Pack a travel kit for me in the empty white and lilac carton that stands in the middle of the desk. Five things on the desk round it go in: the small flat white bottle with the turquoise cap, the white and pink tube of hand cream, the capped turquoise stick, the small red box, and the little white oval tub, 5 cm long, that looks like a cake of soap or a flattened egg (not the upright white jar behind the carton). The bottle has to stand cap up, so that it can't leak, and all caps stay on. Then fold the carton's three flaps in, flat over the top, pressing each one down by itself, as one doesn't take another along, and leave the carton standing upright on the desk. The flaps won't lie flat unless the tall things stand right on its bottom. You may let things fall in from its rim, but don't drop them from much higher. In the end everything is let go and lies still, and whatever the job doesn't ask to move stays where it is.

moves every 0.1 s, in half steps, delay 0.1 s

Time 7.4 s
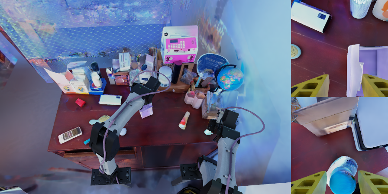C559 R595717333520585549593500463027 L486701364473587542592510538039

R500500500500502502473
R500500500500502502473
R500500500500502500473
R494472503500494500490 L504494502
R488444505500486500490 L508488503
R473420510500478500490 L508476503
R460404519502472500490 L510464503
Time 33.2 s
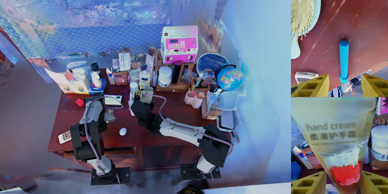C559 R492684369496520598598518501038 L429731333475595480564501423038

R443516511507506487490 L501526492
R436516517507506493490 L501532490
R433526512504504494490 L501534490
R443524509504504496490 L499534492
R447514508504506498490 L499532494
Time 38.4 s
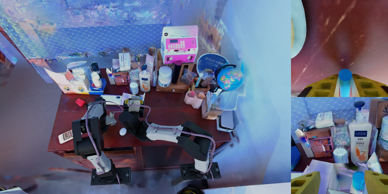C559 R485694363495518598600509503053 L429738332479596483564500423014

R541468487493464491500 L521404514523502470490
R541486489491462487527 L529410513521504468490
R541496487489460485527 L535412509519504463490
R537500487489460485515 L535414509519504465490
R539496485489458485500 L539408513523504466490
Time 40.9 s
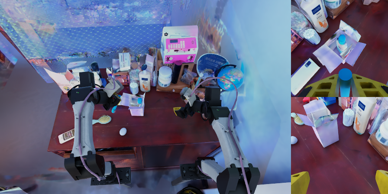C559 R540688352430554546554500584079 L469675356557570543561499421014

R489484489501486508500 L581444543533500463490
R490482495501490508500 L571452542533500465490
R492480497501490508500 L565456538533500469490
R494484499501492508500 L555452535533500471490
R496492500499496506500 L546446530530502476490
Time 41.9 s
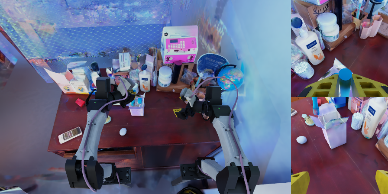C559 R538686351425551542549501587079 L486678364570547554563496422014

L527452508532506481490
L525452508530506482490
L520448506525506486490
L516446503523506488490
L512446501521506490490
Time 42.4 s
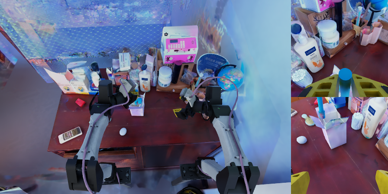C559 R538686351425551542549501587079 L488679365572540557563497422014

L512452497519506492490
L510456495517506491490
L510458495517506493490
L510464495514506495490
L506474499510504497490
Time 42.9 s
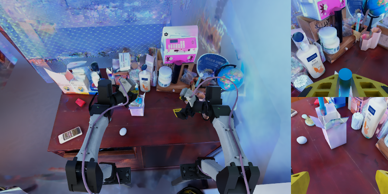C559 R538686351425551542549502587079 L489674365574534558562500421014

L504488500
L500494502
hold
hold
hold
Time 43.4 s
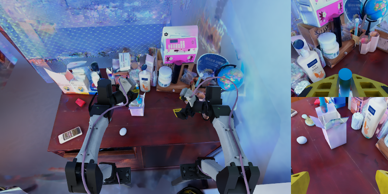C559 R539686351425551542549502587079 L490673365575532558561502420014

L503524508498500498490
L511548513496500496490
L513572513494500496490
L513586513492500497490
L507582511
L506574504
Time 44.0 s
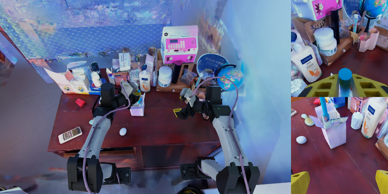C559 R539686351425552542549501587079 L492683365576532556560498420014

L502550504
L502544504
L500542504
L500550500
L500546500
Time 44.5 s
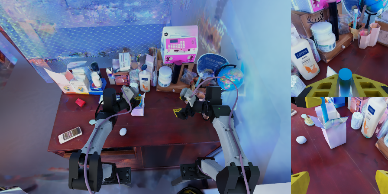C559 R539686351425552542549501587079 L492690364577530557560500420014

L500540504
L499536506
L499540506
L500542504
L500542504
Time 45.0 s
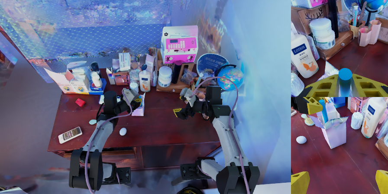C559 R539686351425552542549501587079 L492694364577530557560500420014

L500540504
L500534504
L500528504
L498524504
L498524502
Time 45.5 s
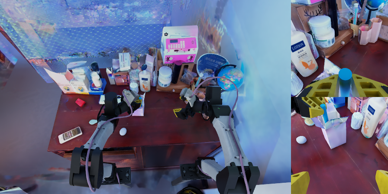C559 R539686351425552542549501587079 L492696364577530557560500420014

L500524502
L498524502
L498522502
L498516502
L498508502
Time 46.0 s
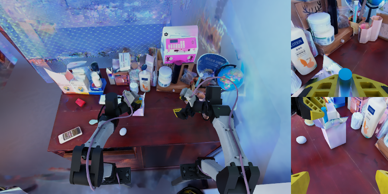C559 R539686351425552542549501587079 L492699364576531557560499420014

hold
hold
hold
hold
hold
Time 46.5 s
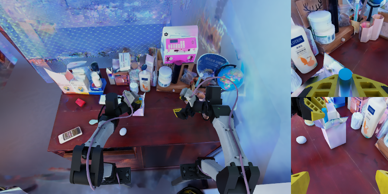C559 R539686351425552542550501587079 L492699364576532557561499420014

L500498500500500498514
L500500500500500500512
L500498500500500500510
hold
hold
hold
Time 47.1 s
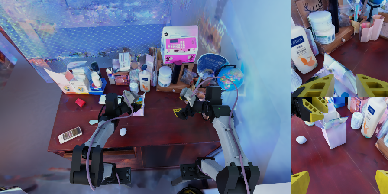C559 R539686351425552542550501587079 L492699364576531557561499420026

L476492496498490500500
L455484490498480500500
L429482490494468499500
L408480492494458499500
L424490498492464499500
L422504499488462499537
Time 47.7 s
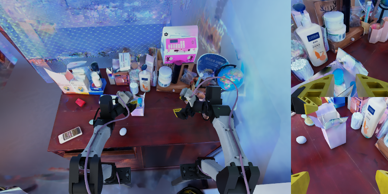C559 R539686351425552542550501587079 L481695363565531569573499432026

L417512503486460499537
L426512502488464499520
L421510505490462499500
L417510507492460499500
L427510506492464499500
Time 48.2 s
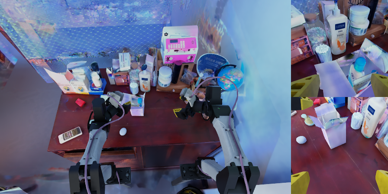C559 R539686351425552542550501587079 L468697365549535580586495450062

L423512508492462499500
L419512509492458499500
L427510508494464499500
L421514509494460499500
L415516513494458501500
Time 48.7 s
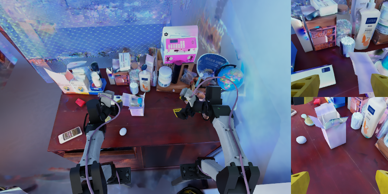C559 R539686351425552542550501587079 L453699367528539588596493473062

L425516512494462501500
L418518517494460501500
L414518521496456500500
L424510518498462500500
L418506521500460502500
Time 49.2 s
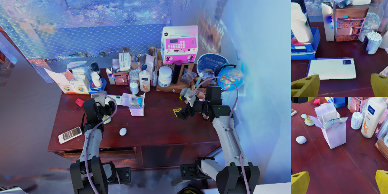C559 R539686351425552542550501587079 L441705369509545589599492494062

L412502525500456502500
L420498523502462502500
L415496527504458504500
L409492528506456504500
L419488527506462504500
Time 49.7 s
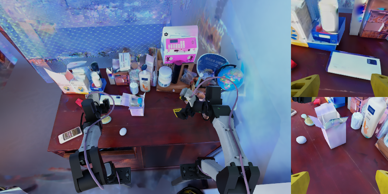C559 R539686351425552542550501587079 L430711372490550586598492516062

L413492527504458504500
L407494528504454504500
L420492525504460504500
L414500523504456504500
L410504522504454504500
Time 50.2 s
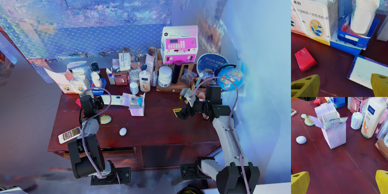C559 R539686351425552542550501587079 L417716376471553580593494537062

L420498523504460504500
L414504523503456506500
L414506521503454506500
L422506519503458506500
L427510514502460504500
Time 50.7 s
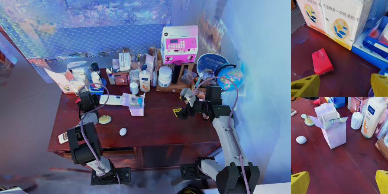C559 R539686351425552542550501587079 L405722381453555569582497558062

L433508510502462504500
L437506511504466504500
L443508505502468504500
L452506502502474504500
L458502502502474504500
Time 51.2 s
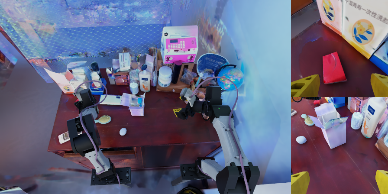C559 R539686351425552542550501587079 L398726383442555560571499570062

L464502501502474504500
L468506499500474504500
L472510498498474502500
L476512496496474502500
L478512496496476502500
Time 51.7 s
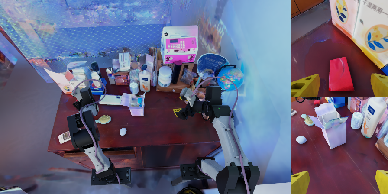C559 R539686351425552542550501587079 L393728383434554552561499579062

L484508495496482502500
L488504495496488502500
L490502495498492502500
L492498497498494502500
L492498499498494502500
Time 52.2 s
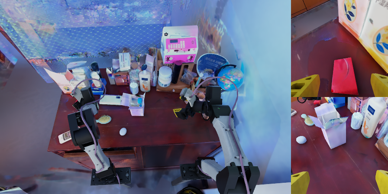C559 R539686351425552542550501587079 L392729383431555548557500582062

L492498499498494502500
L494500499
L496502498
L498504498
hold
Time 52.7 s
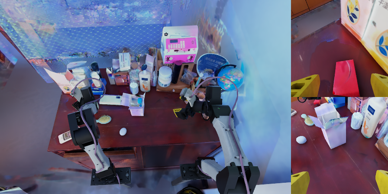C559 R539686351425552542550501587079 L391729383430555546555501584062

hold
hold
hold
L500518502
L500534502
L498544502
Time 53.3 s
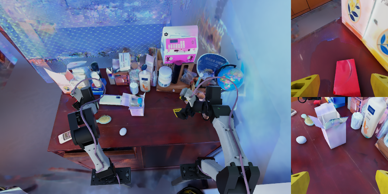C559 R539686351425552542550501587079 L391731383430555545555502584062

L500532502
L500524500
L500522498
L500526496
L501530494
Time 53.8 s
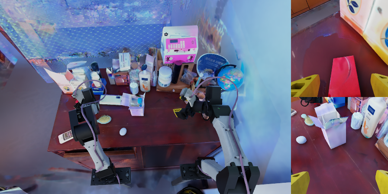C559 R539686351425552542550501587079 L390736384430555545555501584062

L501528492
L501526492
L501526492
L501522492
L501518492
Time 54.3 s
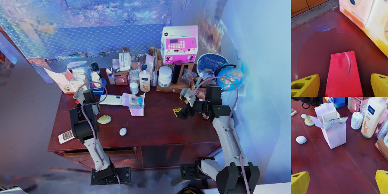C559 R539686351425552542550501587079 L390740384430555545555501584062

L501510492
L501508492
L501510490
L501510490
L501510492
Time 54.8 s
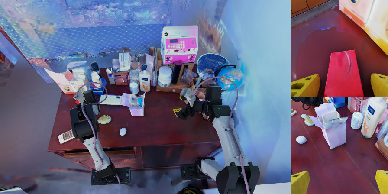C559 R539686351425552542550501587079 L390741384430555546555501584062

L500504496
hold
hold
hold
hold
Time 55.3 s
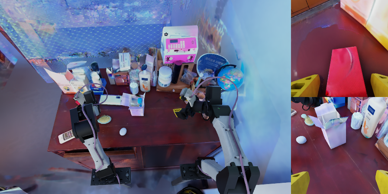C559 R539686351425552542550501587079 L390741383430554546555501584062

L502502500500502500460
L502502500500502500460
L502502500498502500460
L502500502498502500461
L502500502498502500461
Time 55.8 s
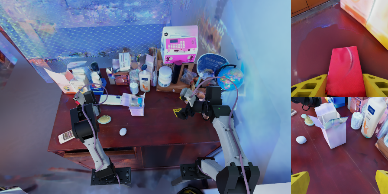C559 R539686351425552542550501587079 L391741383430554546555501584040

L502500502498502500461
L504472500497500490490
L506442501494498477490
L522410498493494463490
L537380495496492453490
L553370488500488448490
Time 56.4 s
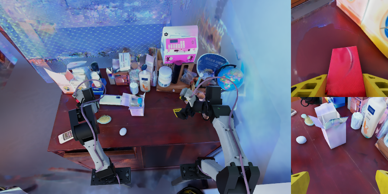C559 R539686351425552542550501587079 L393733385437564544555497583040

L572382478501488444490
L591406468497490440490
L604422463495490439490
L617424466497492438490
L621418468501494440490
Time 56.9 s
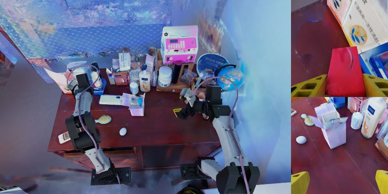C559 R539686351425552542550501587079 L407714385460581543547478585040

L613420467503494444490
L605424469502494448490
L591434472502494456490
L589438473502496458490
L593436474499496460490
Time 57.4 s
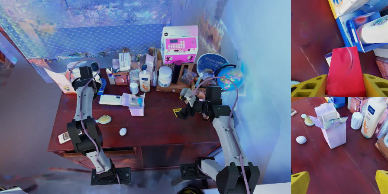C559 R539686351425552542550501587079 L425705383485589543538465586040

L586434475499496462490
L590432478497496462490
L592440476493496461490
L589448473491496463490
L593460474485498463490
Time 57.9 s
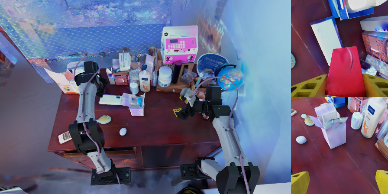C559 R539686351425552542550501587079 L441696382505591542530459586040

L595472472477498464490
L589478473475496466490
L591486472471496467490
L593490466469494467490
L587492467468494469490
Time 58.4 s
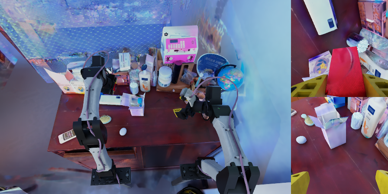C559 R539686351425552542550501587079 L458692381523592532524463590040

L585498467468494471490
L575500470470492473490
L567502472472492478490
L557500473476492480490
L544498478479494484490
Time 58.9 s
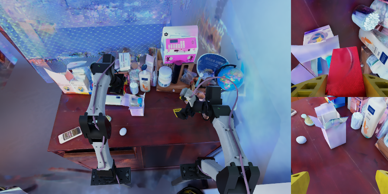C559 R539686351425552542550501587079 L472694379536591519519473594040

L534498479479494484490
L530500482479494486490
L528500480479494486490
L526500480481496486490
L526498480481496486490
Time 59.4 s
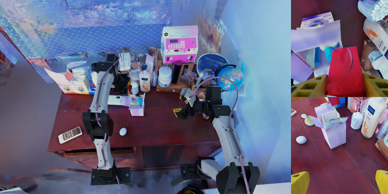C559 R539686351425552542550501587079 L477695378542590513515479597040

L524498480481496488490
L524498480481496488490
L520496480485496491490
L514494479489496493490
L509490483490496495490
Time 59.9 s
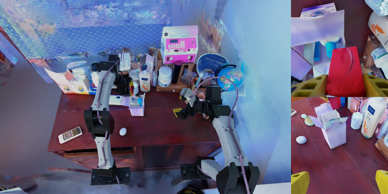C559 R539686351425552542550501587079 L480696378546588508514483598040

L508492483490496497490
L508492483490498497490
L508492483492498497490
L505492484492498497490
L503494490
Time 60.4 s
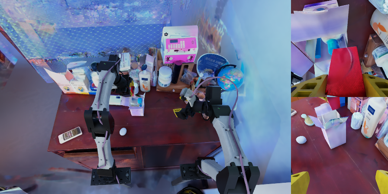C559 R539686351425552542550501587079 L480696376547588506513487598040

L501496494
hold
hold
hold
hold
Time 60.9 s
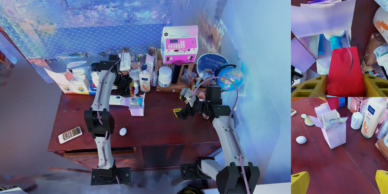C559 R539686351425552542550501587079 L481695376548588505512488598040

L500518500496500502490
L500532500490500501490
L500532500490500501490
L500540498488500503490
L500538496488500503490
L501536494488500501490
L498530496490500501490
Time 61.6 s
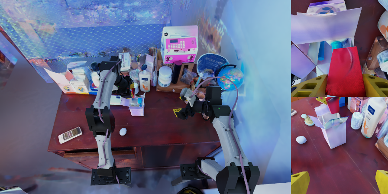C559 R539686351425552542550501587079 L481700376547588500512493599040

L498528496490500501490
L498524496492500501490
L498528496490500501490
L498534496488500503490
L496540496486500503490
L497540494486500503490
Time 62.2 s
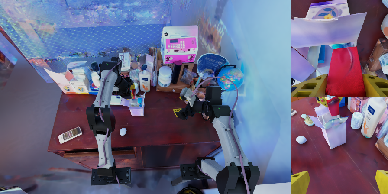C559 R539686351425552542550501587079 L481702376548588499512495599040

L497540494488500505490
L495540494488500505490
L495540494488500505490
L495540494488502505490
L495540494488502505490
L495538494488502505490
L495538494488502505490
L495538494487502507490
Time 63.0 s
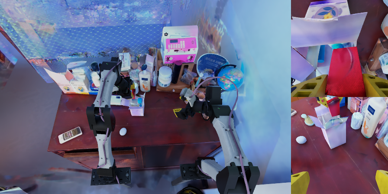C559 R539686351425552542550501587079 L481702376549587498512495599040

L495538494487502507490
L495538494487502507490
L495538494489502507490
L495538494489502507490
L495538494489502507490
L498516496494500503490
L500492500500500500490
L497494494494500503490
L493496485489502507490
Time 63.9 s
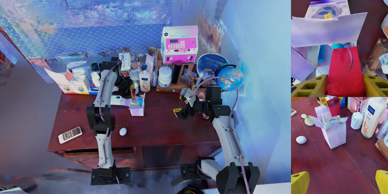C559 R539686351425552542550501587079 L481702376549587497511497599040

L493504485489502507490
L493512485493502507490
L493512485494502505490
L493518485494502505490
L493524485494502505490
L493530485493502507490
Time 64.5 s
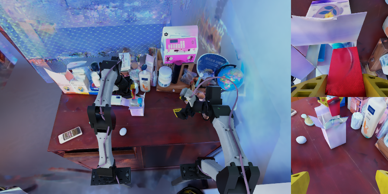C559 R539686351425552542550501587079 L481702376549587497511497599040

L493536485493502507490
L493536485491502507490
L495534486491502507490
L495534488489502507490
L495534486489502509490
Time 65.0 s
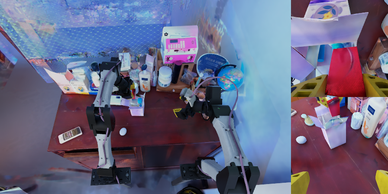C559 R539686351425552542550501587079 L481702376550587498511495599040

L495534486489502509490
L495534486489502509490
L495534486489502509490
L495534488489502509490
L495534486489502509490
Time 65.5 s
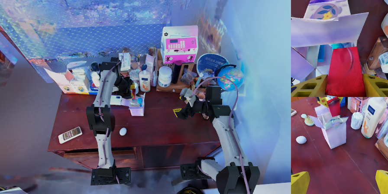C559 R539686351425552542550501587079 L481702376550586499511495599040

L493534485489502509490
L493534485489502509490
L493534485489502509490
L493534485487502511490
L493534485487502511490
L495506490491502507490
L499478494496500504490
L497480492496500504490
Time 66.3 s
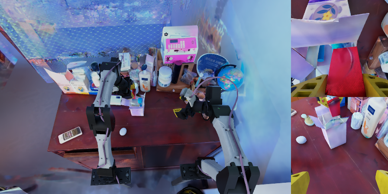C559 R539686351425552542550501587079 L482701377550586497511497599040

L495482488496502506490
L494486481495502508490
L491488483495502510490
L494490481495502510490
L493490483495502508490
